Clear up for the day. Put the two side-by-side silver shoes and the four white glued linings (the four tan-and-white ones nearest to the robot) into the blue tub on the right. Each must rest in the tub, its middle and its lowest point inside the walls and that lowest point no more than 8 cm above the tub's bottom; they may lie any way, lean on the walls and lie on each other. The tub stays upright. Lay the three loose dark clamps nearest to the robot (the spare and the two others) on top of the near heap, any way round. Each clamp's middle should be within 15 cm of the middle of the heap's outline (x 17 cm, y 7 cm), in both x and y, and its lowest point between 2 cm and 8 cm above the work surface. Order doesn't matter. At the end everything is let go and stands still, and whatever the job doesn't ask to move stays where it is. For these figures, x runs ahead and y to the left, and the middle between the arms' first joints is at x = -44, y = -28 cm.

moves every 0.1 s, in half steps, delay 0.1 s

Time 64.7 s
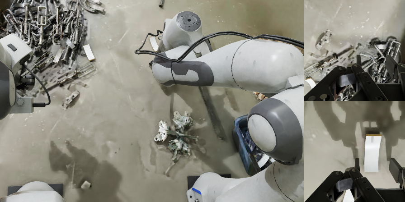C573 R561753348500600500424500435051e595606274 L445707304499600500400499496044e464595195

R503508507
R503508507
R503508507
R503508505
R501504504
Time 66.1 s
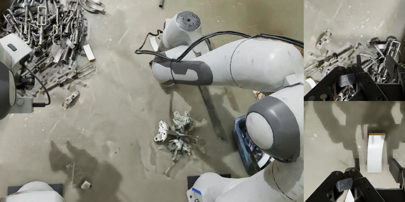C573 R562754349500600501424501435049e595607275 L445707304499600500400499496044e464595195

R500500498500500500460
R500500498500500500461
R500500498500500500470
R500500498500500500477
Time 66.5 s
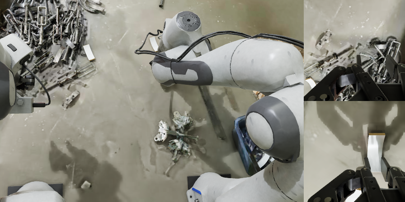C573 R562754349500600501424501435022e595606274 L445707304499600500400499496044e464595195

R500500498500500500478
R500500498500500500478
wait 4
R500472498
R502446498
R522402487
R542366472498502500490
R589360442496512499490
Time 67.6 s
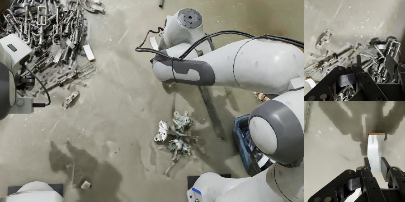C573 R563747350501600502423502436022e597603269 L445707304499600500400499496044e464595195

R627370417496518501490
R656394397493528503490
R668414387493536505490
R669428383493546507490
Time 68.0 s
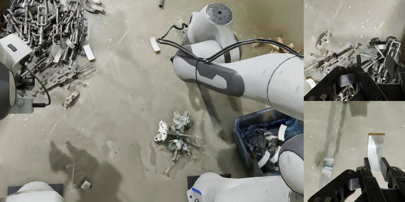C573 R580732343502600501416502446022e604595253 L446707304499600500400499496044e464595195

R664434384493552507490
R660440386495558507490
R656442387495562507490
R654448387495564507490
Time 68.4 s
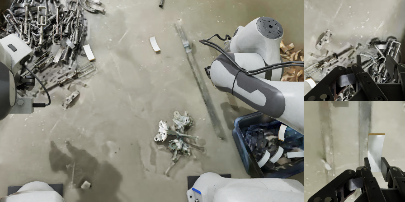C573 R610723327500600497403499474022e611591232 L446707304499600500400499496044e464595195

R654454387495564505490
R656460385495562503490
R656466385496558501490
R656470385498550502490
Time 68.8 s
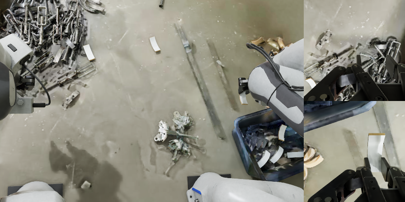C573 R635718312496600495400497507022e612591217 L446707304499600500400499496044e464595195

R654474385498544502490
R654480387498532502490
R656484389498520502490
R633512404498508502490
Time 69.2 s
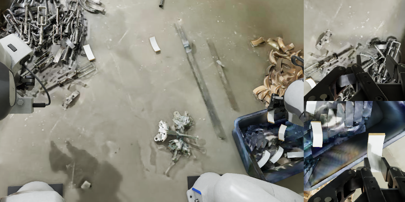C573 R659716296495600495404496528022e611593209 L446707304499600500400499496044e464595195

R614534422
R576582452
R552624477498494500490
R528632490496494499490
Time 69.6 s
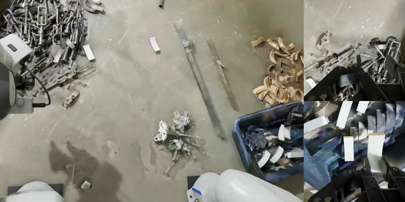C573 R672724286494600497405495531022e614592213 L446707304499600500400499496044e464595195

R515624494494494501490
R510592499496494501490
R511564506
R511536506
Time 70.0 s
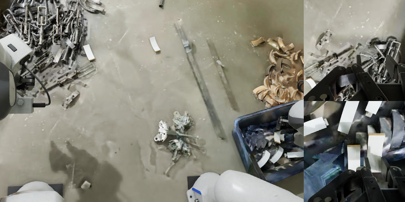C573 R673740285495600493405497530022e621591227 L446707304499600500400499496044e464595195

R511516506
R511504508
R511498508
R511498510
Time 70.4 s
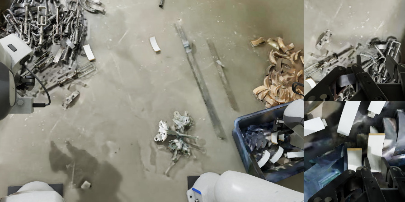C573 R673742285495600493405497530022e622591232 L446707304499600500400499496044e464595195

R509498507
R508500503
hold
hold
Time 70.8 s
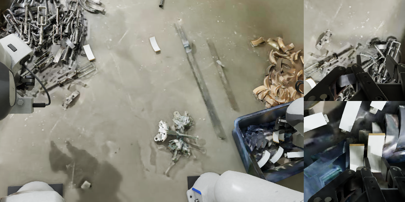C573 R675742286494600494404496529022e623592233 L446707304499600500400499496044e464595195

hold
hold
hold
hold
R498498500500500500514
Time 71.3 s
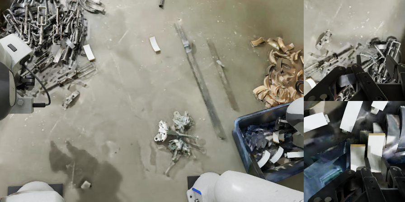C573 R675742285494600494404496529022e623592233 L446707304499600500400499496044e464595195

R498498500500500500513
R498472500500500500513
R498446500500500500507
R493392503
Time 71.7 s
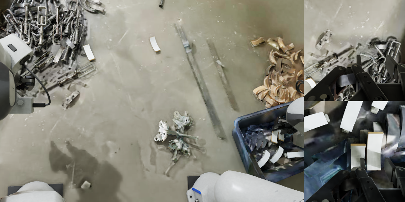C573 R675741286494600494404496528035e621592230 L446707304499600500400499496044e464595195

R488344502
R459336518
R433346533
R395394554501496494500
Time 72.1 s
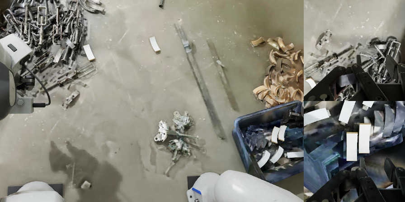C573 R671721291492600496404493527035e616592217 L446707304499600500400499496044e464595195

R366438572499492494500
R346478585497486495500
R335502589496482497500
R339514592496476497507
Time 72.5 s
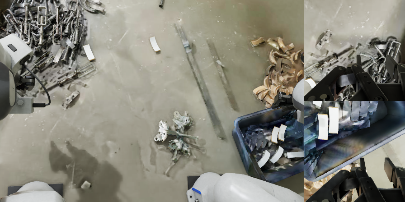C573 R651713305495600497402495518035e612592211 L446707304499600500400499496044e464595195

R347520595499474496507
R354526602501472496511
R357528607501470496505
R356530613499468496508
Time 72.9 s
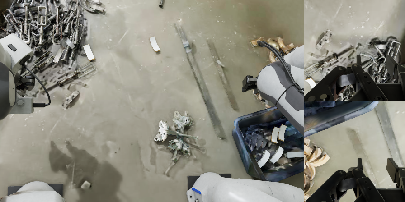C573 R629715318496600498400496502045e612591217 L446707304499600500400499496044e464595195

R356532615499466494500
R356534618499466494500
R353536620501466496500
R353538620501470496500
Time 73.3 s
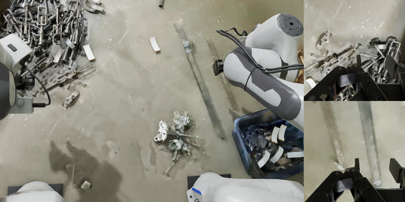C573 R603718336498600499402498479051e610591235 L446707304499600500400499496044e464595195

R353540622501472496500
R353542622499474496500
R353544624499478496500
R355552624499484496500
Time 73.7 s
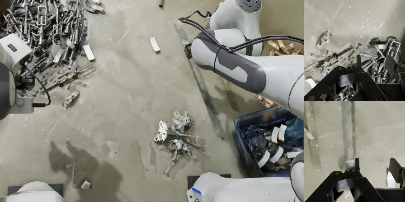C573 R580723352498600501407499463051e604595254 L446707304499600500400499496044e464595195

R357558625499488494500
R374582613499494494500
R390604601497498493500
R431608573497502493500
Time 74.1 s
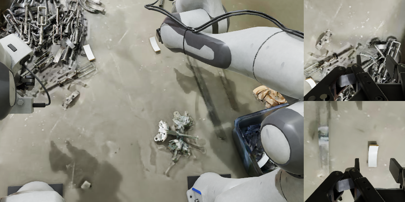C573 R559732367498600501410498457051e597604271 L446707304499600500400499496044e464595195

R462602551499504494500
R487566533501504494500
R499532522501504494500
R502504514503504494500
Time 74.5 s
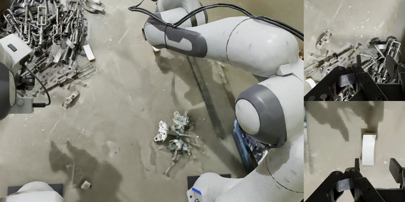C573 R554746372498600499410498457051e593613282 L446707304499600500400499496044e464595195

R505492511503504494500
R505490507503504494500
R506494503503502494500
R506494501
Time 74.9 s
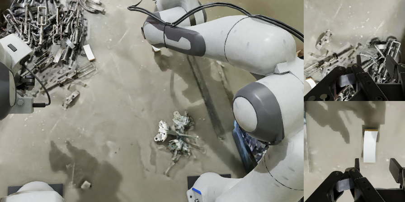C573 R554745373499600500409499457051e593614283 L446707304499600500400499496044e464595195

R504496499
R501496496
R501496496
R499496496
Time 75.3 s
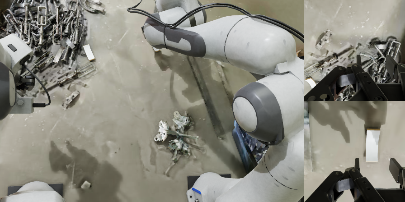C573 R555745374501600501409501458051e593614283 L446707304499600500400499496044e464595195

R499496496
R501496496
R501498496
R503500494
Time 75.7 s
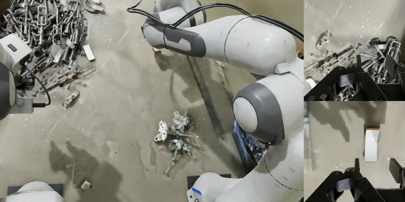C573 R554745374501600501409501458051e593614283 L446707304499600500400499496044e464595195

R503500494
R503500494
R503500496
hold
hold
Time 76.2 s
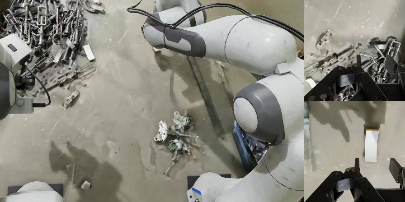C573 R554745373501600501409501458051e593614283 L446707304499600500400499496044e464595195

R502520498
R502542498
R502552500
R499558506
R496552514
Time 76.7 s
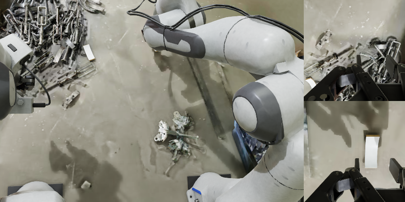C573 R555749371501600498409501458051e592615284 L446707304499600500400499496044e464595195

R495544518
R495532518
R495522520
R495516520
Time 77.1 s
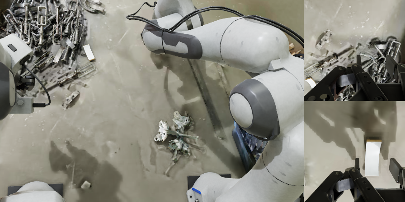C573 R555753371501600498409500458051e592616285 L446707304499600500400499496044e464595195

R495514521
R495512520
R495514520
R497512518
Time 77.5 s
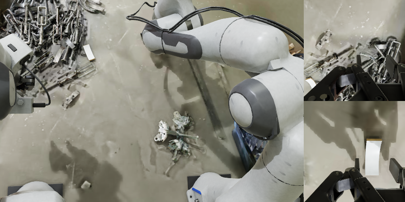C573 R555753371501600499409500458051e592617286 L446707304499600500400499496044e464595195

R498510514
R500506512
R501502508
R499500504
